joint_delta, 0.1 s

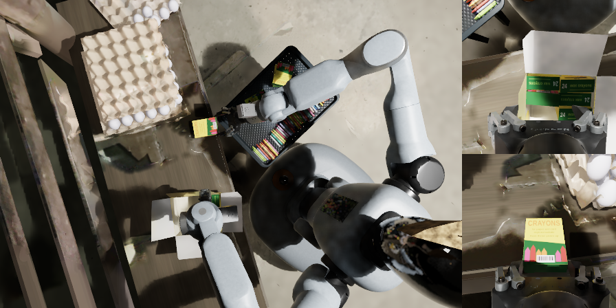R joints -146 -55 84 101 102 -14 12, 558 12 22, 45 52 -73, 75 -66 0, 67. L joints 84 64 -39 -114 -39 -17 51, 386 262 161, 3 4 -100, -71 71 0, 86. Camera 404 111 1242, 3 -4 -100, -78 -63 0

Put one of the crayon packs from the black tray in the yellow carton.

R515515503518500498495484 L503508489547433483550500
